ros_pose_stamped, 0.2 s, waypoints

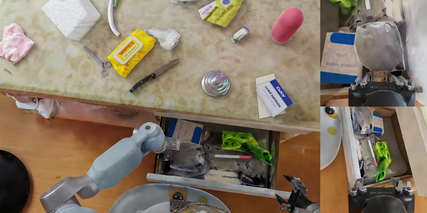R 212 -352 340, 45 23 -86, 89 -18 41, 74. L 303 43 118, -3 -26 -96, -100 8 1, 35. Camera 114 61 1529, 27 3 -96, 13 -99 0
right_pose: {position: {x: 0.2120, y: -0.3517, z: 0.3396}, orientation: {x: 0.726, y: 0.636, z: 0.254, w: 0.063}}
right_gripper: {position: 0.0737}
left_pose: {position: {x: 0.3034, y: 0.0435, z: 0.1175}, orientation: {x: 0.674, y: -0.727, z: 0.085, w: 0.102}}
left_gripper: {position: 0.0348}

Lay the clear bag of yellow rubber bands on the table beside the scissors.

right_pose: {position: {x: 0.2118, y: -0.3515, z: 0.3394}, orientation: {x: 0.726, y: 0.635, z: 0.254, w: 0.064}}
right_gripper: {position: 0.0752}
left_pose: {position: {x: 0.3057, y: 0.0434, z: 0.1518}, orientation: {x: 0.674, y: -0.734, z: 0.051, w: 0.055}}
left_gripper: {position: 0.0000}
